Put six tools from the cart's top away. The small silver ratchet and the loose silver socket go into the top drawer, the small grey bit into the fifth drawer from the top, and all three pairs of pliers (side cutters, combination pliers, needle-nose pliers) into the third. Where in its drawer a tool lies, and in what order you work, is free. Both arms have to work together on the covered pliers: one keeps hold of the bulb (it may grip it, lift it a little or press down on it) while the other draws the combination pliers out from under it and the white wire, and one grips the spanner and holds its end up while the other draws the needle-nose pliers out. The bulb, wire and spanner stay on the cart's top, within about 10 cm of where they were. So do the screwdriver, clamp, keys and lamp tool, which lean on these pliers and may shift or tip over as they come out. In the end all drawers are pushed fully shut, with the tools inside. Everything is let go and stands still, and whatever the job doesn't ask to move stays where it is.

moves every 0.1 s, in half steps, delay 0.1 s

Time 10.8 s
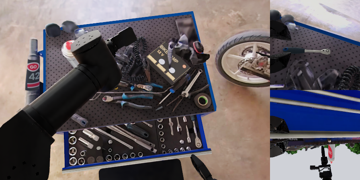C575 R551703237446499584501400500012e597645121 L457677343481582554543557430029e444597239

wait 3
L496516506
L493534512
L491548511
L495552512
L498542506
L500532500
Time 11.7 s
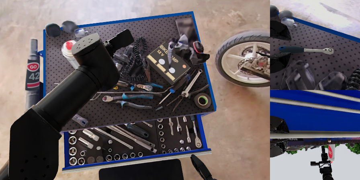C575 R551703237446499584501400500012e597645121 L455685346481582554544557430029e445603239

L504516500e500524502
L504506500e500518502
L506508496
L504504498
L502504498
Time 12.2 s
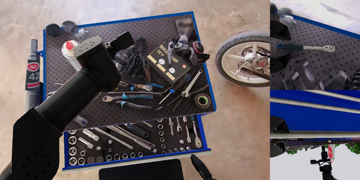C575 R551703237446499584501400500012e597645121 L455688346481581555543557430029e445606240

L502504498
L502504498
L502504498
L502504498
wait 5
L502502498498498500471
L502502498498498500471
L500500500500500500479
L500500500500500500480
L502500500500500500480
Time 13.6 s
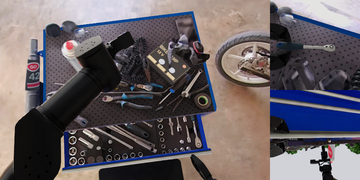C575 R551703237446499584501400500012e597645121 L455688346481582554544557430021e446606240

hold
L500466502
L500434504
L518392497503500490482
L535364492505500482482
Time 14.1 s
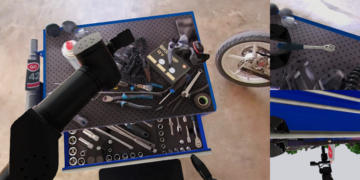C575 R551703237446499584501400500012e597645121 L456682345482583552545554429019e444603239

L539386451507500484482
L538420410507500488490
L534462376501502492490e402486473
L527472373e413504476
L525488369498506496490
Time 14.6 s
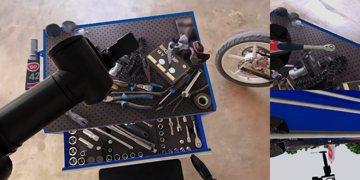C575 R551703237446499584501400500012e597645121 L464665325489583554551551431019e427591234

L521496369496510498490
L513506371488518497490
L511516370480526497490e447462460
L509520372476528496490e453456459
L503518372478530501490
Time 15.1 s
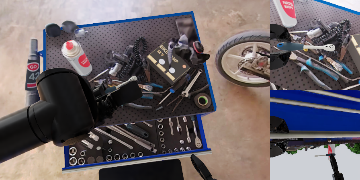C575 R551703237446499584501400500012e597645121 L470668289501590543541539418019e411590227

L504522374476530500490
L509522372476530498490
L510532376476530496490e470486470
L510542378476528496490e474486472
L500576412484520499490
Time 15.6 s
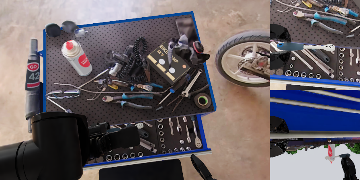C575 R551703237446499584501400500012e597645121 L473677255512598519518516403019e403590221

L500608442490514499490
L498628466494506502490
L497628480e509562523
L499594492e509544517
L494562496
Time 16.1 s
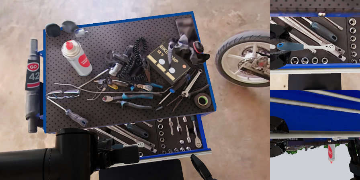C575 R551703237446499584501400500012e597645121 L473703244513598512510510401019e401600223

L500526506
L500506506
L500500506
L500500506
L500500506
L500500506
L500500506
L500500506
L500500506
L500500506
L500500506
L500500506
L500500506
L500500506502500500514
L500500506502500500508
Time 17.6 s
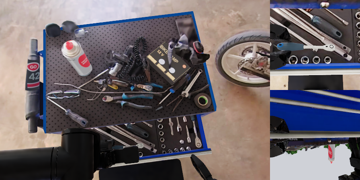C575 R551703237446499584501400500012e597645121 L473708244513599511510510401019e402604224

L500498504502500500507
L500498504
L500498504
hold
hold
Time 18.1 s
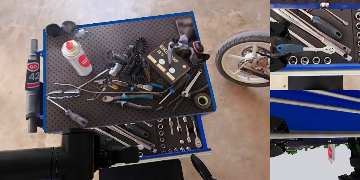C575 R551703237446499584501400500012e597645121 L473709244513598512510510401026e402603224

L502472502
L504444502
R499500514 L517408511500498498500
R498500528 L525386518500498496500
R494500554 L549394549503490490500
R491500568e517538539 L568414569503484486500
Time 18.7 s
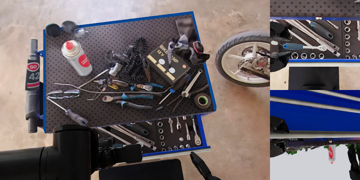C575 R551703241446500584501400500012e598648123 L477691246514598510512508401026e404594223

R488500593e520552555 L583446584501478482500
R487500609 L590464588499476480500
R487498605 L590476588497476480500e556496530
R488498591 L590478586497476480500
R491498568 L591490582497478484500
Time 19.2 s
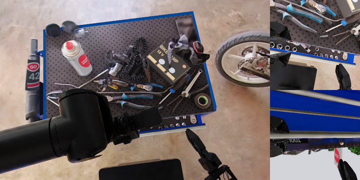C575 R548703264446500584500400500012e600660136 L498679266528595514532504405026e416589229

R492498556 L595502579497482486500
R494498536 L582516556497490492500
R496498526 L564524538
R497498512 L533518518
R498498504 L512508505
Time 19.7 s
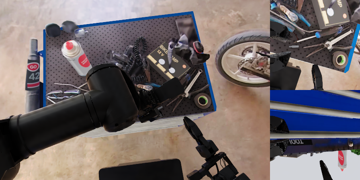C575 R547703274446500584500400500012e600666144 L517680281534593515542500409026e432592236

hold
hold
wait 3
R500500502500500500521 L502524498500494500491
R500500502500500500521 L504548498500488500491
R498498502500500500518 L500554496500492500493
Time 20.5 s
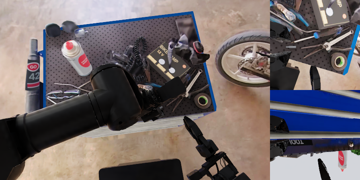C575 R547704274447501585500400501019e600666145 L518683282534593517545500411022e433594237

R496490500502500502508 L500542494
R496490500 L500522498
R496492500 L498508500
R498496500
hold
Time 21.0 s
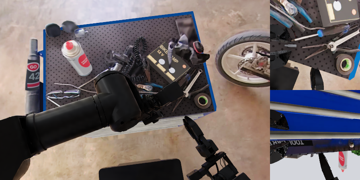C575 R547704274447501585500400500031e600666145 L519690281533593517547500412018e433598237

hold
hold
L500500500500500500482
L500500500500500500482
L500500500500500500489
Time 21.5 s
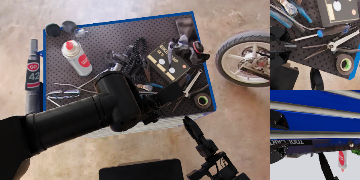C575 R547704274447500585500400500031e600666144 L518690281533593517547500412009e433598237

L500500500500500500495
L500500500500500500495
L500500500500500500495
R504502476 L500488500
R507502450 L500478500
R510546445494506498500 L496454502
R511584453490512495500 L494436504
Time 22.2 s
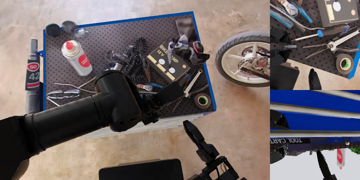C575 R548704269447500585500400500031e599665141 L518688280533593517547499412006e432597237

R506616470486516497500 L470440500
R503630488486518497500 L448454497
R500632498486520495500 L428478491
R498630500486520495500e464538532 L426490491
R498630500486518497500e469538542 L425496487
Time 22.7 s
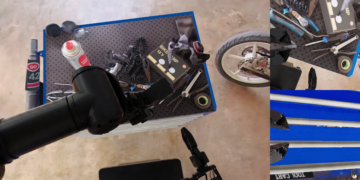C575 R550732265462510592497401510031e588670140 L507678279533593517547500412006e423592233

R494632498486516497500 L425496489
R496630498486518497500 L425498489e434512470
R498630500486518495500 L423498489e436514466
R500630502486518495500e457540579 L427498487
R500630502486520495500e455538597 L427498487500502500495
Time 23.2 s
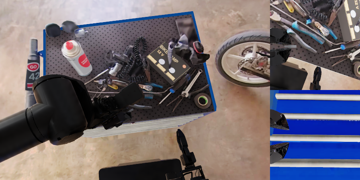C575 R552764265480522595497402522031e576680152 L488678276533593517547500411006e407594225

R488592527490510497500 L429496487
R480552555494504500500 L433496489
R492518562 L448498493
R493506546 L464498494
R497502520 L484496497
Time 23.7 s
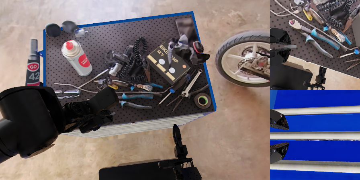C575 R550780274488527595497404527031e568686172 L473678274533593517546500411006e396595217

R498502504e509500511 L494496502
Re510500507 L500498502
R494500502
R496500502
hold
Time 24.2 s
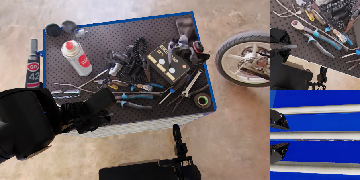C575 R550781275488528595497404528032e569686174 L471678273533593517546500411006e395595215

hold
hold
hold
R500500500500500500468
R498500500500500500468
R500500498500500500477
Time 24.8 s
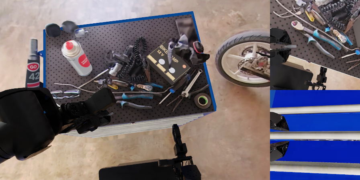C575 R550780275488528595497404528020e569686174 L471678273533593517546500411006e394595215

R502500498500500500486
R500500498500500500486
R500502498500500500486
R503502492 L496502472
R503500486 L494504443
R504500468 L491510401
R507500454 L488512381
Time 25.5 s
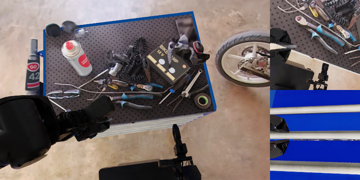C575 R550780274488528595497404528015e570685173 L470679266533593517546500411006e391596211

R509502428 L484536379
R512502411e530488448 L483558391
R516502385e536482436 L483596423
R515502371 L485618453
R516502379 L486632471
